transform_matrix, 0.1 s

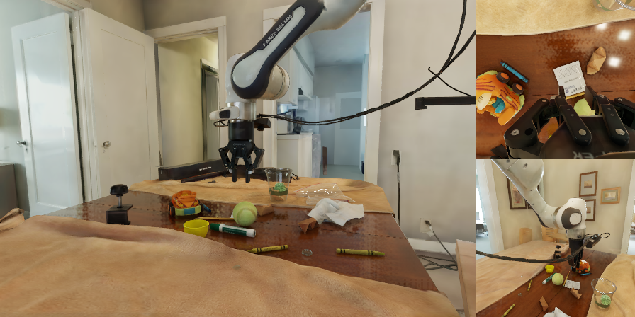R 641 -95 109, 2 -1 -100, -97 -22 -2, 38. Camera 187 530 250, 59 -80 -11, -80 -59 -2
matrix: 0.221 -0.975 0.021 0.641 -0.975 -0.222 -0.010 -0.095 0.015 -0.018 -1.000 0.109; gripper: 0.038

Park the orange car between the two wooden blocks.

matrix: 0.380 -0.925 -0.003 0.672 -0.925 -0.380 0.000 -0.080 -0.001 0.003 -1.000 0.114; gripper: 0.079
